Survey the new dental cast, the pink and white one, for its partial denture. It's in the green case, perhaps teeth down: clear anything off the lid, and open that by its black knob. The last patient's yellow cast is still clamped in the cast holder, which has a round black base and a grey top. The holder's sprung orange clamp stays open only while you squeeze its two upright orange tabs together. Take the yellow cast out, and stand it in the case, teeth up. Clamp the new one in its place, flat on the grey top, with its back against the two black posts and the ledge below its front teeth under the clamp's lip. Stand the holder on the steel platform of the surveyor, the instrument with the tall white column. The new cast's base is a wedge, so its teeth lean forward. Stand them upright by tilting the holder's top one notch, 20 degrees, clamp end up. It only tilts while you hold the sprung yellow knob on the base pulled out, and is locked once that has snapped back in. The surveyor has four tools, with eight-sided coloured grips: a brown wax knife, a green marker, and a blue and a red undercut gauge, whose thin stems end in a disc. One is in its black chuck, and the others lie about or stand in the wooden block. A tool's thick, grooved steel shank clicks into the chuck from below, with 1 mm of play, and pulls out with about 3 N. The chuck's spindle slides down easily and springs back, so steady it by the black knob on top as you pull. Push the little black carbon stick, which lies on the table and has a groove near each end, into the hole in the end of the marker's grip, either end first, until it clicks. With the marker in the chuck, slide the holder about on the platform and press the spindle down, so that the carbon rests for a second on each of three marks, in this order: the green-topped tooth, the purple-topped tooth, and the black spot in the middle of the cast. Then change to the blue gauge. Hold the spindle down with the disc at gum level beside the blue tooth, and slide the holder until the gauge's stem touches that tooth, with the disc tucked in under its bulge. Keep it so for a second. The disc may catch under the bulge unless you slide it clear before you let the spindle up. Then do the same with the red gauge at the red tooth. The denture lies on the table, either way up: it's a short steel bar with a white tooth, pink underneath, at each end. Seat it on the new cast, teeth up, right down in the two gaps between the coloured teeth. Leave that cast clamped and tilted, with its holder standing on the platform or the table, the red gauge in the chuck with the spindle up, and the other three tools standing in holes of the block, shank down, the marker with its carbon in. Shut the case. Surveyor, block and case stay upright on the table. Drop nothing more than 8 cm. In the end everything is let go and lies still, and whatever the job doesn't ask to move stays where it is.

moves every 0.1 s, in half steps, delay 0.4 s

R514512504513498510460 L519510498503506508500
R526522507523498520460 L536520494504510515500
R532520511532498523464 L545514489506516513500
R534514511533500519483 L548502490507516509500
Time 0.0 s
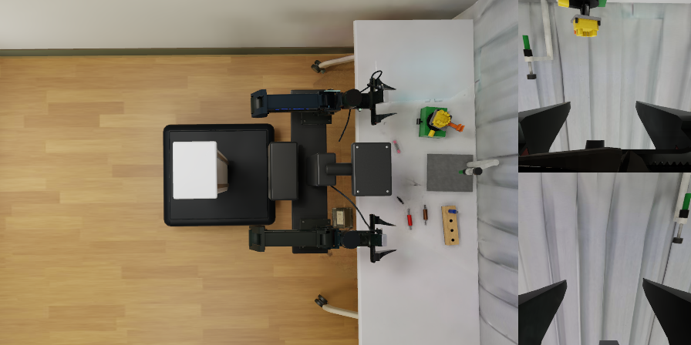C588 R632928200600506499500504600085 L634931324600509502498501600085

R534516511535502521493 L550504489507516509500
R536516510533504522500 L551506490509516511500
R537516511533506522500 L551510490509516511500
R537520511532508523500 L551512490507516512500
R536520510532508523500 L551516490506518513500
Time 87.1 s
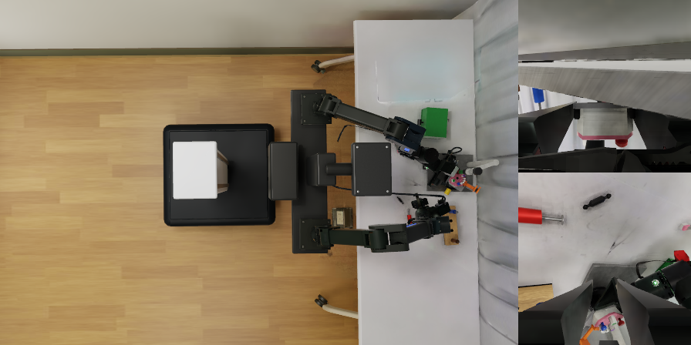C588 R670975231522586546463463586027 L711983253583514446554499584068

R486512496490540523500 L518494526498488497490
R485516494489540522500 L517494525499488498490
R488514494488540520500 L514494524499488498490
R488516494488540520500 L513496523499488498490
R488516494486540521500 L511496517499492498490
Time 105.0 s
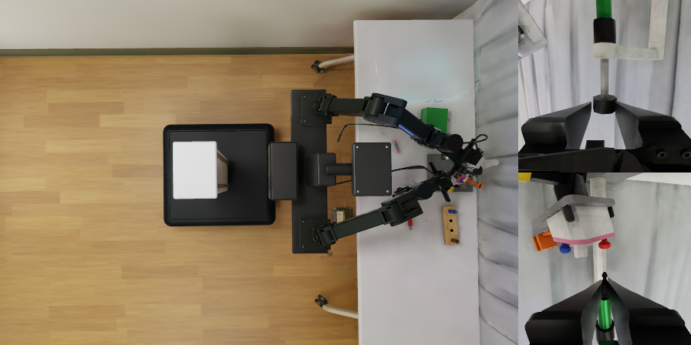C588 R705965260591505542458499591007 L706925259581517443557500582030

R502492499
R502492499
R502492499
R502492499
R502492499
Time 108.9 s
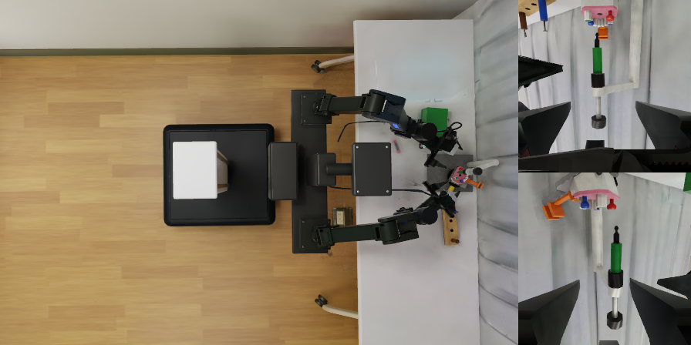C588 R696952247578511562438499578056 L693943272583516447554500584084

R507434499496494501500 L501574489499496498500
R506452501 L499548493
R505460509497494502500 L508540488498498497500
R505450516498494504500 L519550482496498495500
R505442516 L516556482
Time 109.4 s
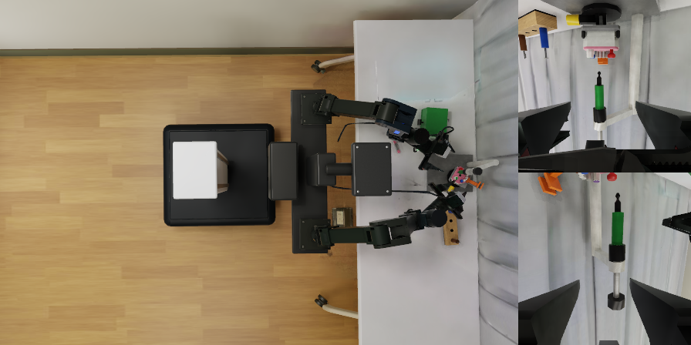C588 R698940247575515564435500576056 L693959270585515449551500586084

R505456529 L521548478
R506472536 L528536478
R506474536 L524538478
R505480519 L510528487
R504486505 L507524489
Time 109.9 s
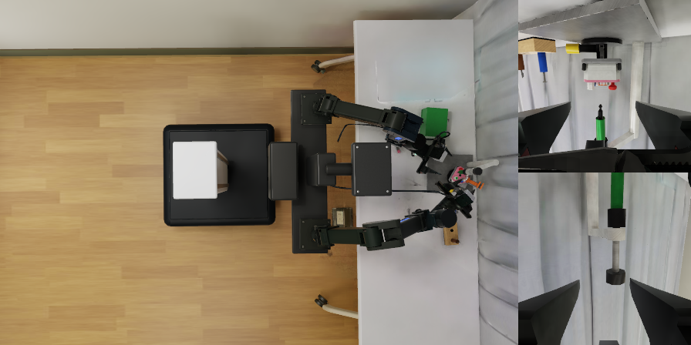C588 R699929249573517566433499574056 L697972267586514451550500587084

R503486500 L510522487
R503486500 L508526488
R503486500 L506524488
R503490500 L505522491
R501494502 L504522492
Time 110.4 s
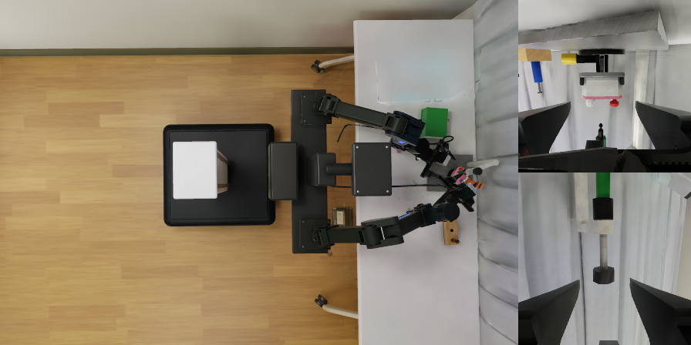C588 R699927255572518567432499574056 L702977263586512451550499587084

R501494502 L502522493
R500496500 L504520492
L501518492
L496514495
L493512498
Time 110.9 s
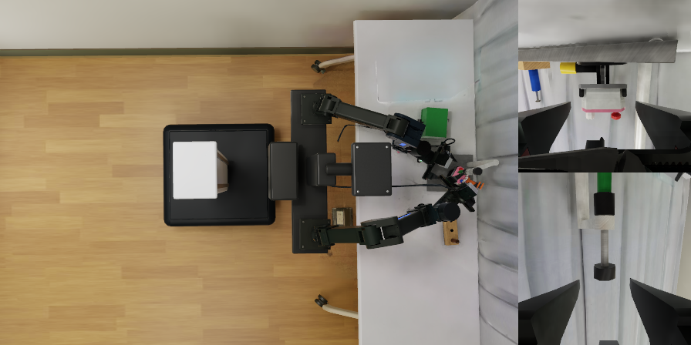C588 R700926255573518567432500574056 L705980261586512451550499587084

L494510499
L494510499
L494510499
L496508498
L496504498
L497502500
hold
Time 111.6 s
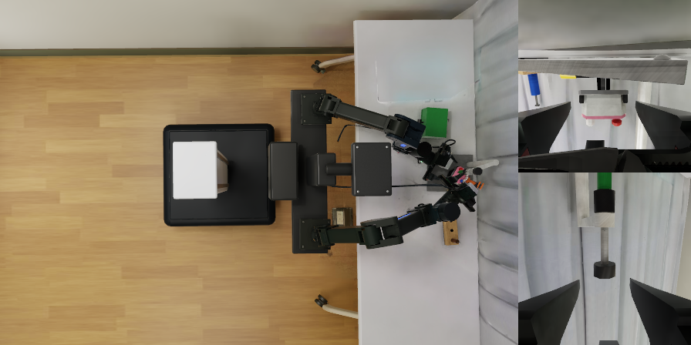C588 R700925255573517567432500574056 L706982261586512451550500587084

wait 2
R513504513 L517500489
R526506523 L535500480
R532510531 L541502475
R528512526 L537506479
R521510519 L528506483
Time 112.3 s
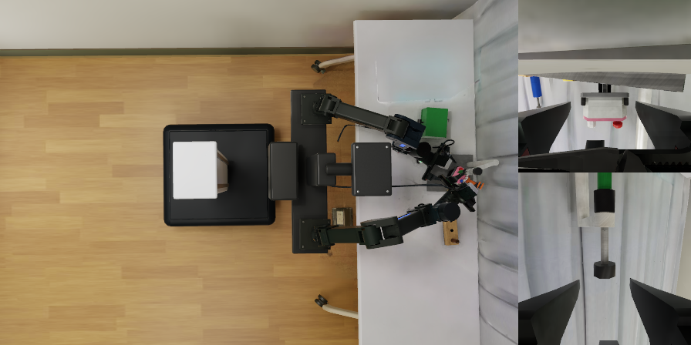C588 R700925255573517567432500574056 L706983260586513451550500587084

R512508508500500503460 L514506492501498502466
R505506503500500503460 L504504499500498500466
R504506502498500501474 L501504502500498500479
R501506502498500501489 L500504500500500500483
R501506502500498503489 L500504500500500500483
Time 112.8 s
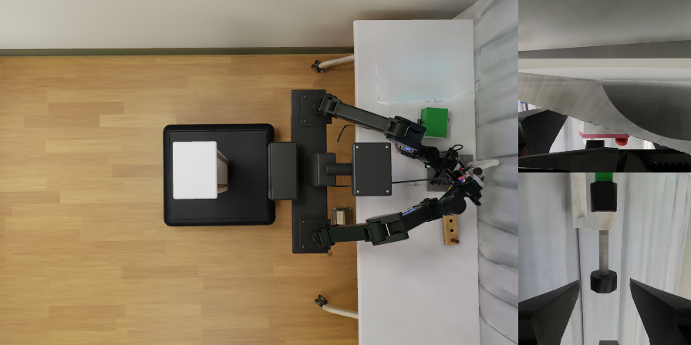C588 R706926260573516567432500574049 L714982256586513450550500587078

R502506503500498503489 L500504500500500500483
R501506502
R501506502
hold
hold
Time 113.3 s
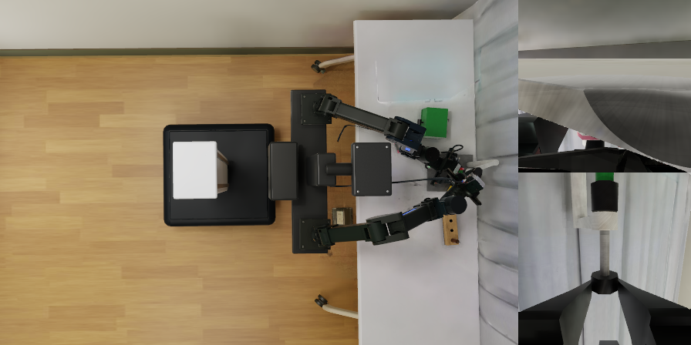C588 R706926260572517567432500574028 L714983256586512451549500587068

L500502500
L499500498
R500506500 L496500508501504502490
R500510500 L496500514
R500510500 L495500519501506502490
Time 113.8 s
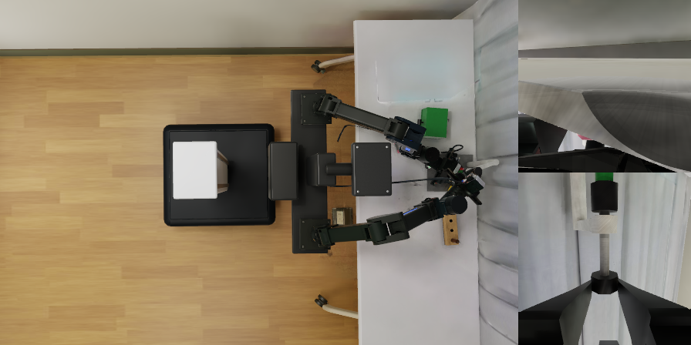C588 R706927261572517567432500573028 L714982256586512451549500587068

R500506500 L498500517
R500506500 L498500517
R499508498 L499500521501502502490
R499510498 L499500524
R499510498 L500500526501502502490
R500506500 L502500522
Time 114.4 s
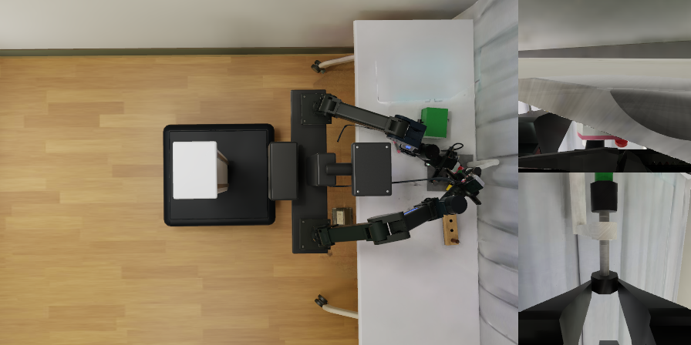C588 R706928261572518568431500573028 L713982257584512447553500585068

L504500517
L504500515
L506498513
L506500513
L506500513
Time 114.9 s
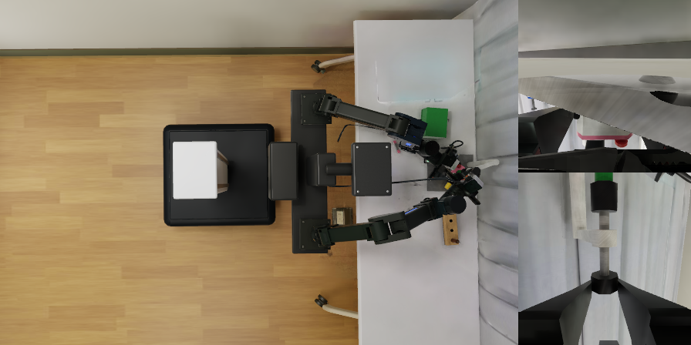C588 R706930261572518568431500573028 L712983259582512444556500583068

L506500511
L505500509
L504500505
L504500505
L504500505
